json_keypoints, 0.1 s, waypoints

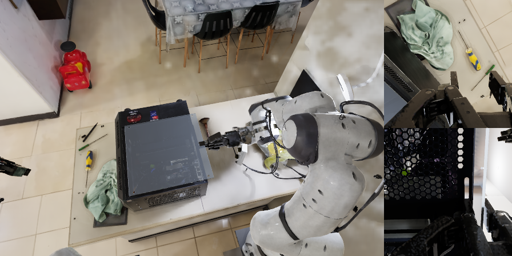R 425 -139 198, 0 100 0, 0 0 100, 16. L 352 462 423, 15 -9 -98, 53 85 0, 41. Camera 4 0 1041, 52 -12 -85, -22 -98 0
{"right": {"points": [425.0, -259.4, 197.9, 425.4, -139.4, 179.8, 425.5, -139.3, 215.5]}, "left": {"points": [334.3, 473.1, 541.5, 368.4, 487.7, 423.4, 336.1, 436.3, 423.3]}}

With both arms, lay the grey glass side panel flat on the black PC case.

{"right": {"points": [427.1, -286.3, 207.4, 427.1, -166.3, 182.0, 427.4, -166.2, 232.3]}, "left": {"points": [334.7, 474.3, 541.9, 368.5, 487.9, 423.7, 336.4, 436.9, 424.0]}}
